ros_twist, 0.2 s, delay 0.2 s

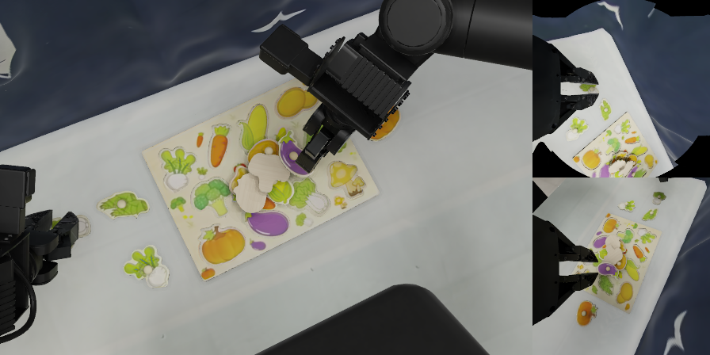R 362 -130 72, -5 22 -98, 49 -85 -21, 26. L 400 244 72, 42 -21 -88, -46 -89 0, 25. Camera 141 32 1088, 20 -8 -98, -36 -93 0

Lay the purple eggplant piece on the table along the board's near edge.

right_twist: {linear: {x: 0.010, y: 0.010, z: -0.012}, angular: {x: 0.00, y: 0.00, z: 0.00}}
right_gripper: {position: 0.026}
left_twist: {linear: {x: 0.001, y: 0.001, z: -0.002}, angular: {x: 0.00, y: 0.00, z: 0.00}}
left_gripper: {position: 0.026}
